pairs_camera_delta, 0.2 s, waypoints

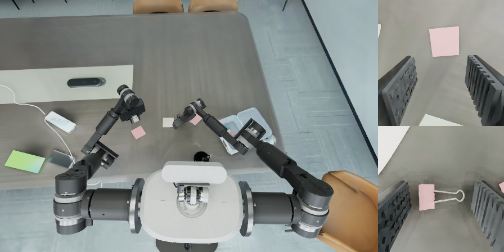R -51 -13 1498, -18 24 96, 81 -52 28, 48. L -313 -37 1311, -2 46 89, -87 44 -24, 40. Camera 1345, 2 -46 -89

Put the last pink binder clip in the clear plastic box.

R: position x=-2 y=+1 z=+4 rotation rx=+0.0 ry=-0.1 rz=-0.3 grip=-1 | L: position x=+0 y=+0 z=+0 grip=-1
